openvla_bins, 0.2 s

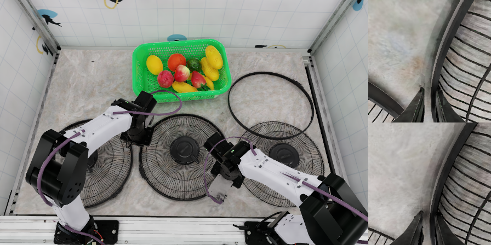R 143 193 838, 1 43 90, -86 -46 23, 11. L -159 74 887, -1 42 91, 97 22 -9, 11. Camera 857, 0 -42 -91

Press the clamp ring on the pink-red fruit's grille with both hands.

128 121 114 128 129 130 33 128 122 116 128 128 128 33
